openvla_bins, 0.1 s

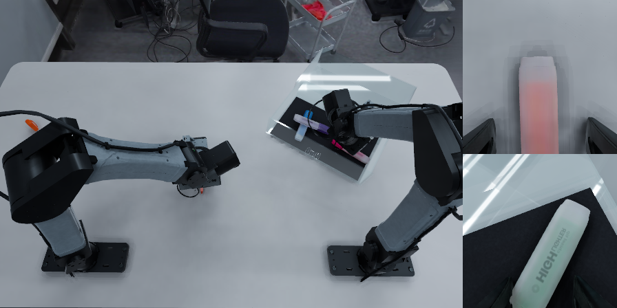R 369 -48 833, 51 6 86, 58 71 -40, 43. L -90 60 784, -7 7 99, 99 -12 8, 64. Camera 733, 0 -47 -88

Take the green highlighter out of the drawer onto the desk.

130 128 128 128 129 129 110 128 128 128 128 128 128 165
